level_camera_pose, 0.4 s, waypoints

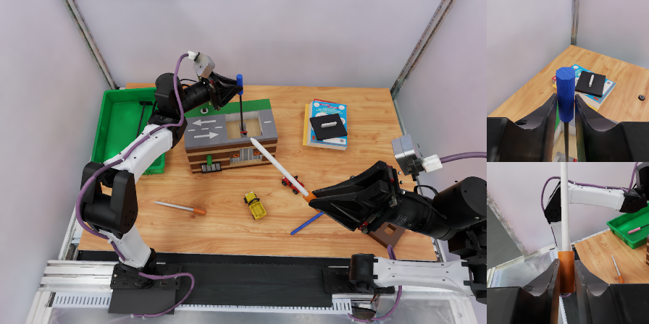R 123 465 205, -95 -16 27, 22 29 93, 16. L -19 625 614, 87 -12 48, 48 -2 -88, 15. Camera 960, 0 86 51, 100 0 0
R531616301405484527522529593016 L495656403587488548548498412015

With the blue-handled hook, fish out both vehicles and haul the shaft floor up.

R531616301405485527522529593000 L496655403587486548548499412000
